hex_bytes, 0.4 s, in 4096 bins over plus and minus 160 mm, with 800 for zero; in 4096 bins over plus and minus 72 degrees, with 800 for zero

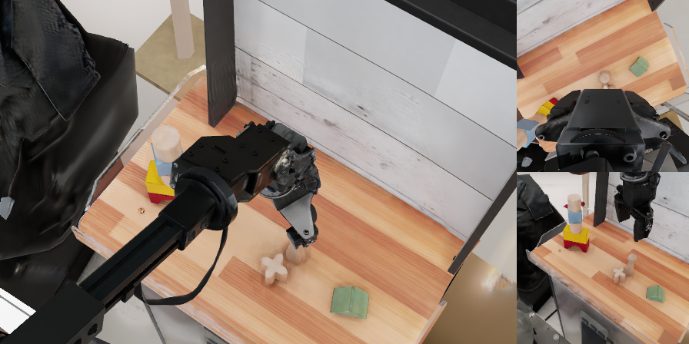R 27 720 299, 14 99 10, 49 1 -87, 55. Camera 869, 0 90 43, 100 0 0

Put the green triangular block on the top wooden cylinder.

934ABEB6E7BC73BB52007
